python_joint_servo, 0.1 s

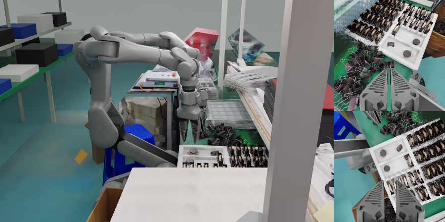R joints 42 -66 -134 -105 36 -50 62, 489 -347 163, 4 8 -100, 93 -37 0, 43. L joints -7 25 97 -89 -102 60 11, 540 -65 100, 20 -32 -93, -85 -53 0, 8. Camera 527 -1768 816, -9 93 -34, 99 10 0
right.servo_j([0.725, -1.155, -2.332, -1.837, 0.630, -0.872, 1.086])
right.gripper.move(0.043)
left.servo_j([-0.120, 0.444, 1.701, -1.555, -1.779, 1.056, 0.199])
left.gripper.move(0.008)

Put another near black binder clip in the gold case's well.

left.servo_j([-0.125, 0.326, 1.702, -1.456, -1.731, 1.063, 0.129])
left.gripper.move(0.000)
